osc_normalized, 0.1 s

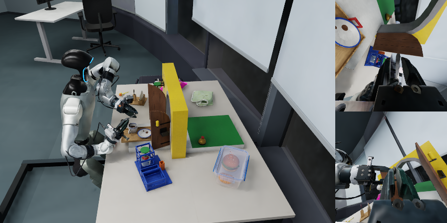R 241 -147 203, 63 35 69, 72 -60 -35, 4. L 281 -100 202, 81 -47 -35, 29 -21 94, 22. Camera 367 -1108 909, 6 82 -57, 100 -8 0

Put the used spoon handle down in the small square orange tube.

[0.000, 0.000, 0.000, 0.000, 0.000, 0.000, 1.00, -0.001, -0.002, -0.003, -0.002, 0.008, -0.001, 0.44]
